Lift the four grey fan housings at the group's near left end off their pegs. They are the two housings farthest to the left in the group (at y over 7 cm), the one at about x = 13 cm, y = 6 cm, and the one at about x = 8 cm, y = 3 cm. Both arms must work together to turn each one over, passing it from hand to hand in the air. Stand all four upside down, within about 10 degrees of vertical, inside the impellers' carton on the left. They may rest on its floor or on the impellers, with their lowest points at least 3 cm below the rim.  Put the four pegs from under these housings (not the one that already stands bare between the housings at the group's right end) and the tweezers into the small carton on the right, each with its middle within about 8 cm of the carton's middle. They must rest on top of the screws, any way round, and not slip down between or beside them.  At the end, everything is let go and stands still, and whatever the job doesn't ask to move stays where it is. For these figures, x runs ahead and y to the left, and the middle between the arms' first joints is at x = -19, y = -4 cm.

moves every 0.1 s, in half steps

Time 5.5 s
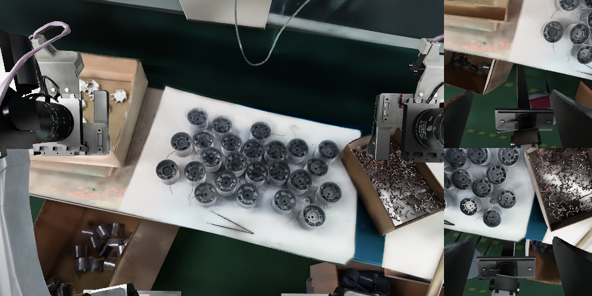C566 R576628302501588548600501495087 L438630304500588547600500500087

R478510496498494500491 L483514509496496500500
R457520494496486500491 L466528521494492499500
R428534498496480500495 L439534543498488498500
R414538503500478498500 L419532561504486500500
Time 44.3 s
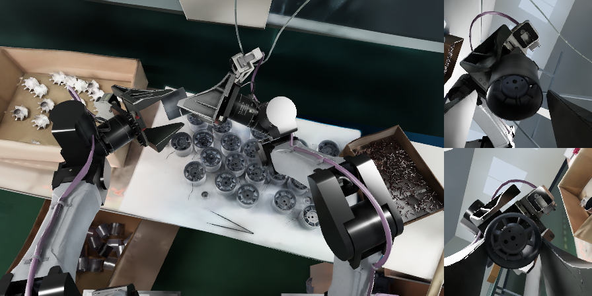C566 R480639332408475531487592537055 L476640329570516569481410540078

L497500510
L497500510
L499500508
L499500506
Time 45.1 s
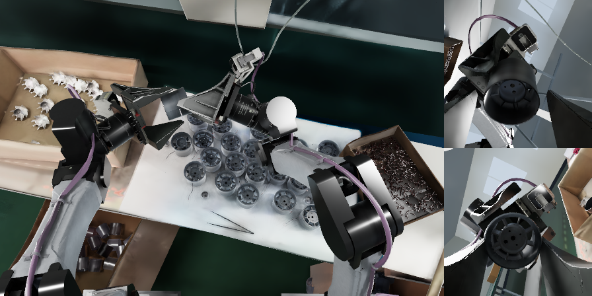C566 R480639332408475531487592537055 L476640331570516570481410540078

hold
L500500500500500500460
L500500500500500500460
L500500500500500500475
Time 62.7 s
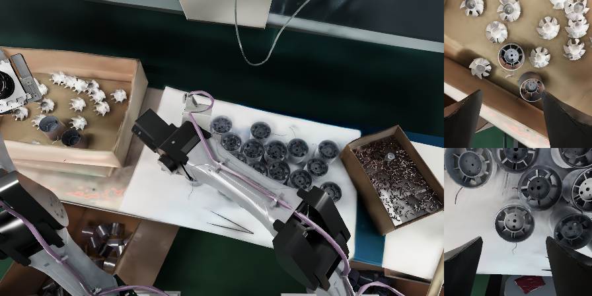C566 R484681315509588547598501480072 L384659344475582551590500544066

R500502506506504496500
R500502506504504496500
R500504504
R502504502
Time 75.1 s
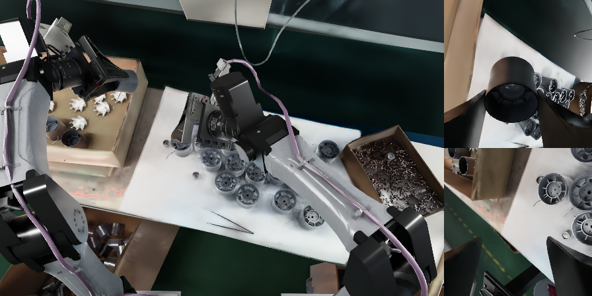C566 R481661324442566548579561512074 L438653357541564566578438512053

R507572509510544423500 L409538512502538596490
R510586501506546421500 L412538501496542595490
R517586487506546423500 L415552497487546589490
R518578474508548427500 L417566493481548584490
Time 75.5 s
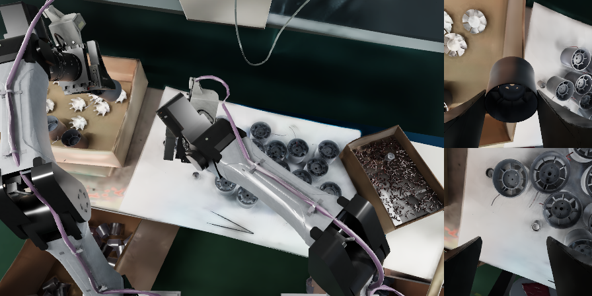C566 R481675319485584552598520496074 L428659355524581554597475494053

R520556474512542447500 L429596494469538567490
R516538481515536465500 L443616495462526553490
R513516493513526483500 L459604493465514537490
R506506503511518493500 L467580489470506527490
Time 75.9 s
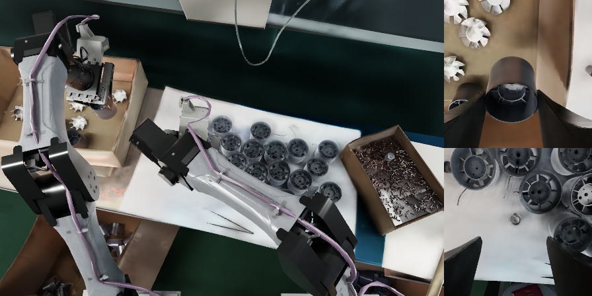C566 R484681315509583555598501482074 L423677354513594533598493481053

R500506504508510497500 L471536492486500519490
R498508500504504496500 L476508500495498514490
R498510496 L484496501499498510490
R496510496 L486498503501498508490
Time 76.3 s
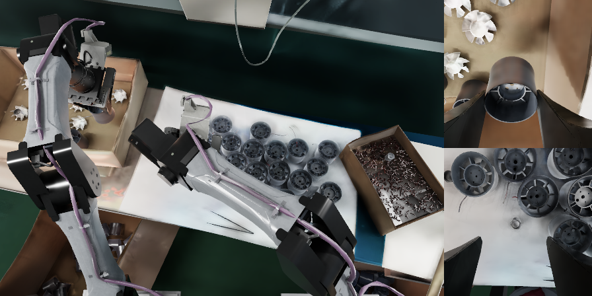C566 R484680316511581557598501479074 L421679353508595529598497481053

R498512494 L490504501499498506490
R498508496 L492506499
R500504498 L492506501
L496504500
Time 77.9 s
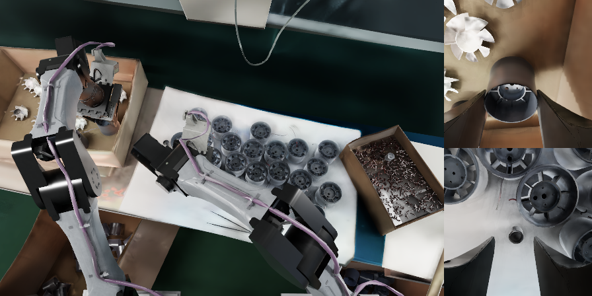C566 R483696316517581556596499472044 L420695352506596526598499481053

R511540493 L502508496502500500490
R509534493 L502508496
R508524495500500498500 L501508494
R506518496500500500500 L501506490
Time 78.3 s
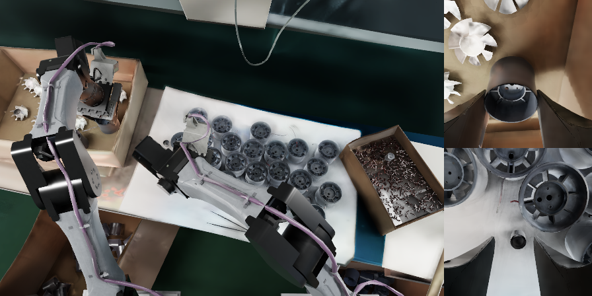C566 R483699316516581556596500472044 L419695353505596528598500481053

R508514495 L503506490
R509514493 L503506490
R509514493 L503506490
R509514493 L503506490
R509514493 L503506490
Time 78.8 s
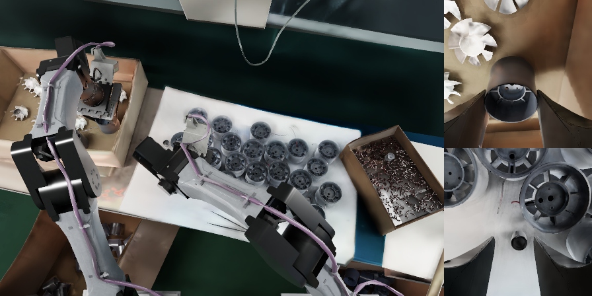C566 R483699316516581556596500472044 L419695353505596528598500481053

R509510493 L503506490
R506506496 L503506492
L501506492
L501506492
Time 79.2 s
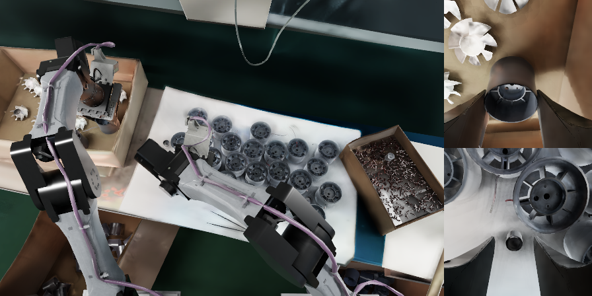C566 R484701316517581556596499472044 L419695353505596528598500481053

L501506492
L501506494
L502506496
L502504498
L500504498
L500504498
L500504498
L500504498
L500504498
L502504498
L502504498
L502504498
L500504498
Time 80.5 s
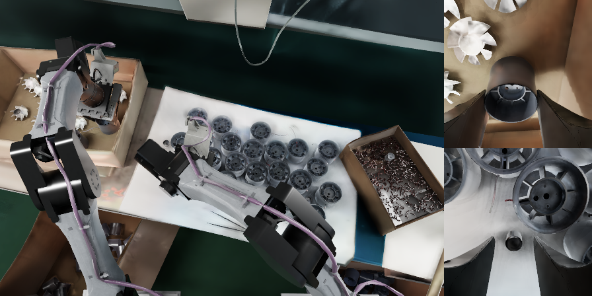C566 R484701316517581556596499472044 L419695353505596528598500481053

R500496500500500502460 L500504498500500500514
R500496500500500502460 L502504498500500500514
R500496500500500500477 L502500502502500500511
R500496500500500500485 L495482516508500501500
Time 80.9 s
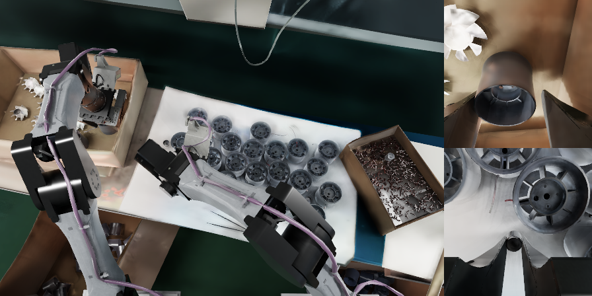C566 R484701316517581556596499472016 L420698350507597524598498481066

R500496500500500500484 L496480518508500501500
R500496500500500500485 L496480518508500501500
R491464507504500506490 L494462527512500503500
R483434513509500509490 L493448531514500503500
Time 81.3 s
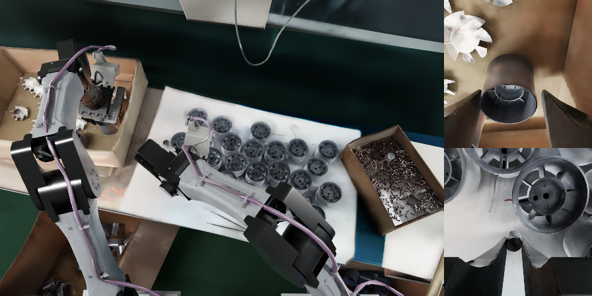C566 R485700315517581555596499472016 L420696352506596527598499481066

R483396517509502511490 L487416517512498503500
R484366521509502513490 L486392499510496503500
R515362513507504507490 L473380490516494501500
R548372502502508502490 L458370483524490498500
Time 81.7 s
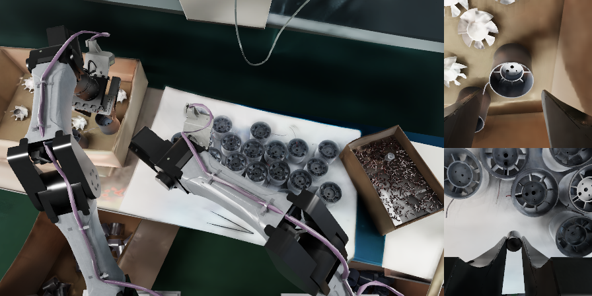C566 R486684314518581555596499472016 L419685352506596528598499482066

R596408502500512500490 L437348489542488497500
R626436514504516504490 L426330498556486495500
R653468511502518502490 L444354505552492496500
R659488507500516500490 L470398500538496493500
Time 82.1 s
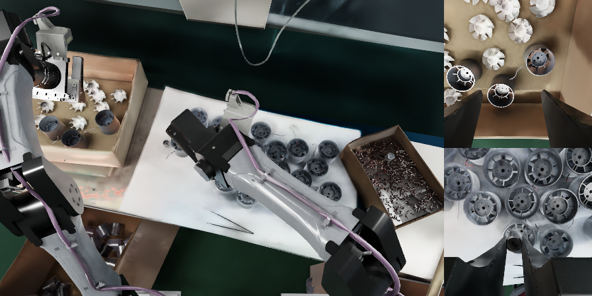C566 R508673315523581555592501461016 L407663353504585552599501490066

R659500501498512500490 L494452500520502494500
R656502497496510500490 L504480498508502495500
R656498497496510498490 L501486492
R652498497496508498490 L497486492
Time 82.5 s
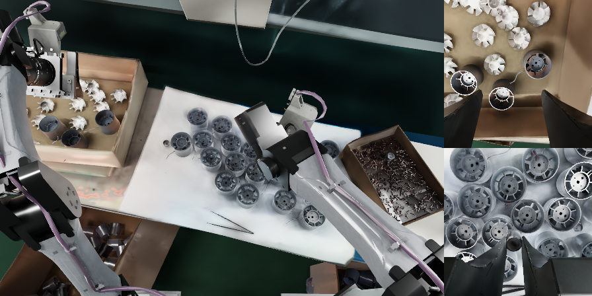C566 R536672315528580553587502450016 L407661354506583555599500489066

R652502495496506498490 L497486492
R652504495494506499490 L497484492
R652504497492504499490 L495486490
R649504502492502499490 L495486492
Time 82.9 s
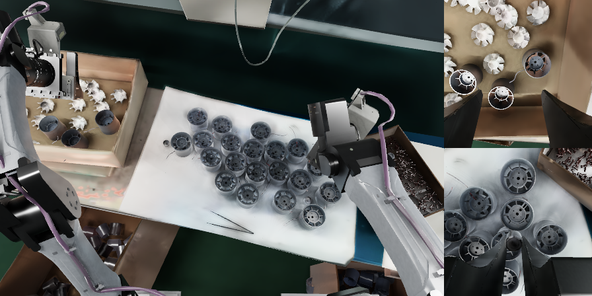C566 R565671316535580550580502440016 L407661353507583555599499489066

R647506504492500501490 L498486496
R645506504492498501490 L500490498
R645506502492498503490
R645508502492496503490
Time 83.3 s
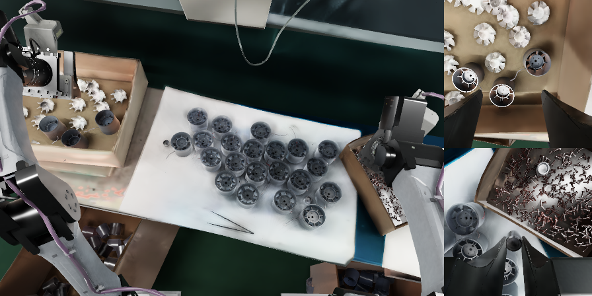C566 R592671314540581544574500433016 L407659352506582556599499490066

R633528501491494507490
R622540500491492509490
R585560509495488506490
R556572521500486504490
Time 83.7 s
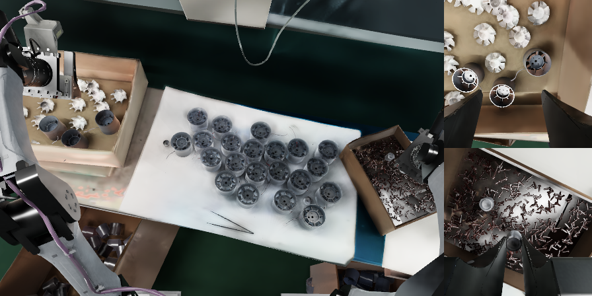C566 R613678313541582540571499430016 L407659352506582556599500490066

R522570520502486504490
R502578502497488506490
R496562498497492506490
R498548502497494506490
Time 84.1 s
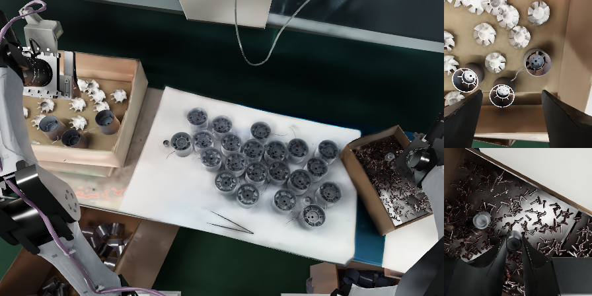C566 R615686315540581543574499433016 L407659352506582556599500489066

R502530506498496504490
R505520510502496504490
R502518506
R500520502498496504490
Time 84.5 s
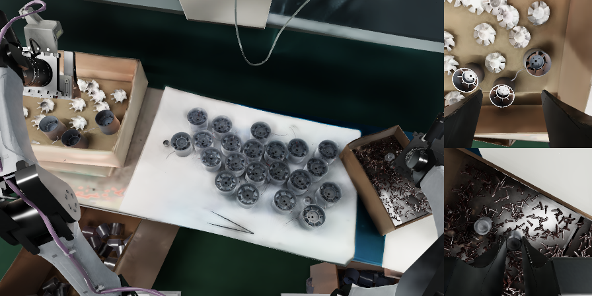C566 R615687316540580545574500433017 L407659352506582556599500489066

R498520500496496504490
R500518500498496504490
R500518500498496504490
R500518500496496504490
R498516500496498504490
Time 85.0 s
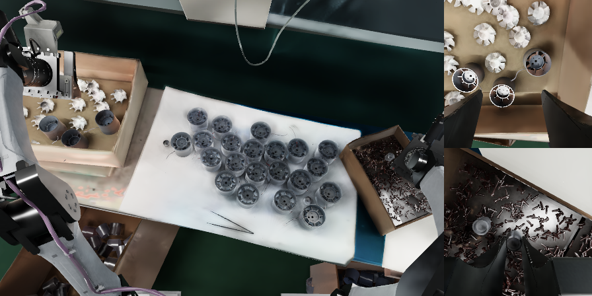C566 R615688316539581544575500434017 L407659352506582556599500489066

R500512502
R500502502
hold
hold
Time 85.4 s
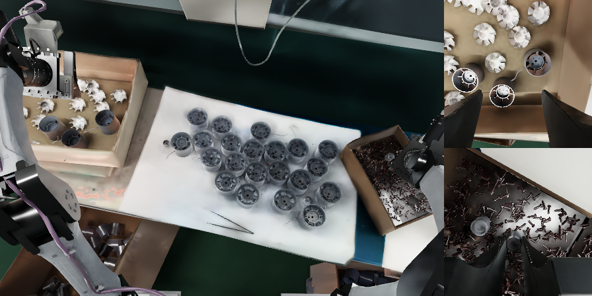C566 R615689316538581544575500434017 L407659352506582556599500489066

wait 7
R502498502502500500514
R502498502502500500512
R502498502502500500510
hold
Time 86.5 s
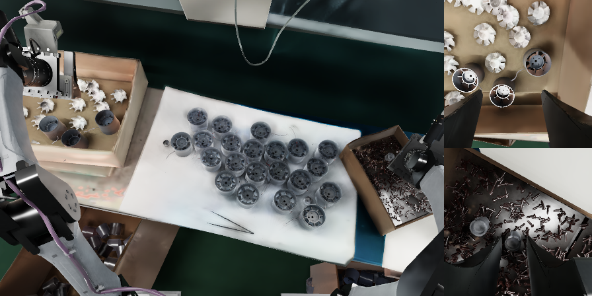C566 R615689316538581544575500434028 L407659352506582556599500489066

hold
hold
R505464512506498498500
R510432519512498495500
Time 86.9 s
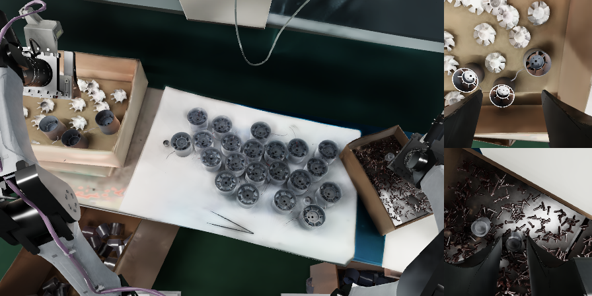C566 R615688316538581545575501434028 L407659352506582557599500489066

R495410512508496495500
R476402500502494498500
R428416504502472498540
R389432517504452498540
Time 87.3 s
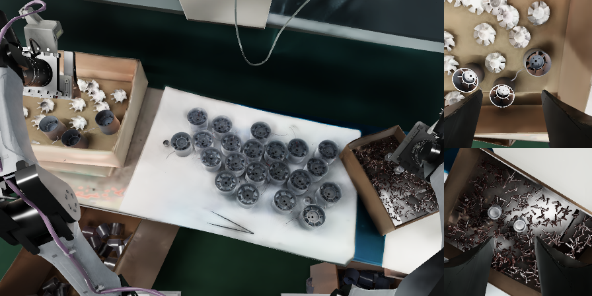C566 R610677316535582546580501439057 L407659352506582557599500489066

R350458525502432498522
R336478526502422500500
R327494524500418500500
R325508519496418500500
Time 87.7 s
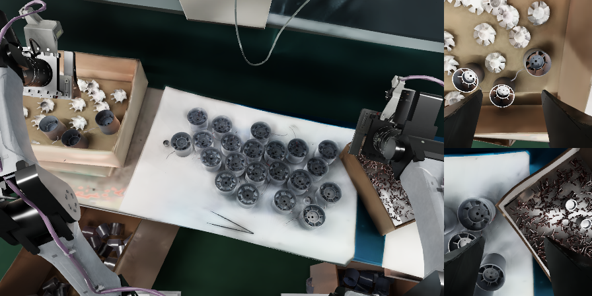C566 R584672323514580558597501476068 L407659352506582557599500489066

R324514513494416500500
R324514509494416500500
R326514508494418500500
R325508515496418500500
